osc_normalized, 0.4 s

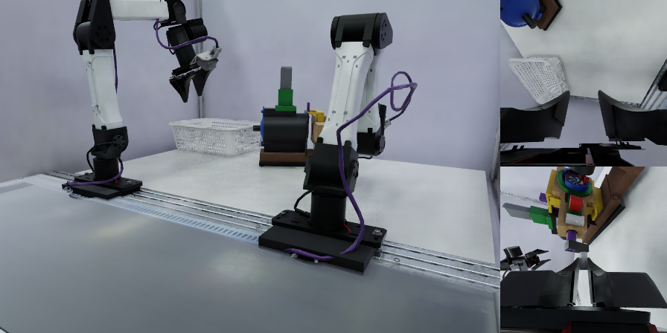R 395 -160 100, 70 71 -13, 13 -30 -95, 16. L 299 247 240, 23 -27 -94, -96 12 -27, 61. Camera -598 -497 284, 83 50 -23, 51 -86 0

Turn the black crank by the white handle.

[-0.001, 0.015, 0.135, -0.004, -0.011, -0.012, 0.76, 0.000, 0.000, 0.000, 0.000, 0.000, 0.000, -0.42]
